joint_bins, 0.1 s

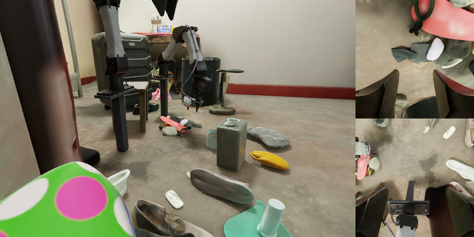R joints -10 84 109 -87 -5 -9, 270 -317 609, 47 1 -88, 1 -100 -1, 87. L joints -40 145 85 -37 7 50, 277 59 149, -18 -1 -98, -98 -1 18, 50. Camera 545 -1024 490, -30 89 -34, 95 32 0

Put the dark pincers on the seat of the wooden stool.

128 128 128 128 128 128 255 127 130 129 130 128 128 146
